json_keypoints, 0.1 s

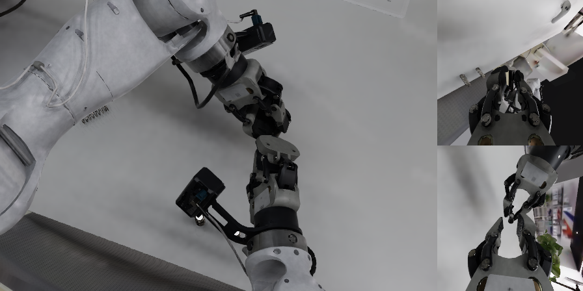R 451 -24 178, 87 34 -36, 46 -27 85, 29. L 492 -26 161, -23 -73 -65, 28 -69 67, 12. Camera 237 -25 926, 25 9 -96, 34 -94 0
{"right": {"points": [346.3, -65.2, 221.4, 439.3, -17.3, 157.5, 461.7, -30.6, 199.2]}, "left": {"points": [519.5, 61.4, 238.8, 496.3, -37.0, 172.1, 487.4, -14.7, 150.3]}}

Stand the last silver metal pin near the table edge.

{"right": {"points": [348.1, -66.1, 221.5, 447.7, -22.2, 170.0, 456.9, -27.7, 187.0]}, "left": {"points": [519.4, 61.4, 238.8, 494.6, -32.7, 167.9, 489.1, -19.0, 154.5]}}
